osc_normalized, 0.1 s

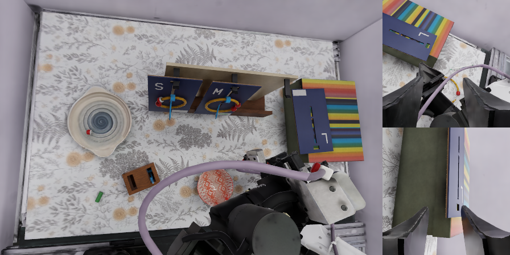R 311 -199 123, 88 -43 -18, 7 -27 96, 35. L 260 -59 361, 30 -95 -11, -90 -32 31, 44. Camera 315 218 702, 12 -19 -97, -1 -98 19

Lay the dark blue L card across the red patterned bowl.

[0.016, -0.002, -0.015, -0.037, 0.022, 0.006, 0.27, 0.000, 0.000, 0.000, 0.000, 0.000, 0.000, 0.04]
